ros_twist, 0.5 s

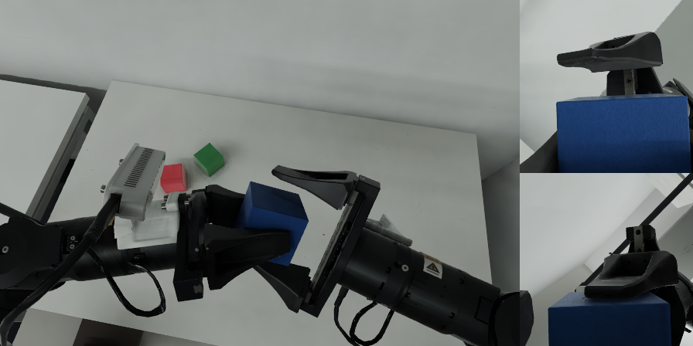R 238 -10 437, 26 96 -3, -73 17 -67, 88. L 230 -8 446, 31 -95 1, -73 -23 64, 49. Camera 144 -14 749, 41 7 -91, 18 -98 0

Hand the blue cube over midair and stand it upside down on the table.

right_twist: {linear: {x: -0.022, y: -0.090, z: 0.000}, angular: {x: 0.02, y: -0.01, z: -0.13}}
right_gripper: {position: 0.089}
left_twist: {linear: {x: -0.004, y: 0.040, z: -0.017}, angular: {x: 0.06, y: -0.02, z: 0.01}}
left_gripper: {position: 0.008}
